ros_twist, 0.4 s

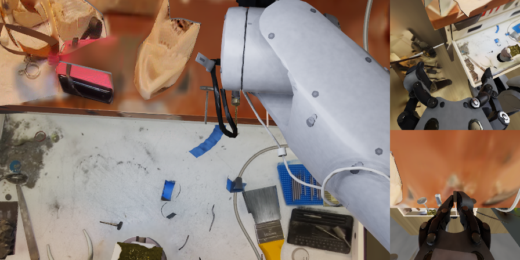R 519 -199 326, 21 1 -98, 2 -100 0, 7. L 252 442 358, 74 -31 -60, -38 -92 0, 121. Camera 305 -179 998, 20 11 -97, 9 -99 -9

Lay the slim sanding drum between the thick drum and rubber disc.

right_twist: {linear: {x: -0.001, y: 0.001, z: -0.024}, angular: {x: 0.00, y: 0.00, z: 0.00}}
right_gripper: {position: 0.000}
left_twist: {linear: {x: 0.000, y: 0.000, z: 0.000}, angular: {x: 0.00, y: 0.00, z: 0.00}}
left_gripper: {position: 0.121}
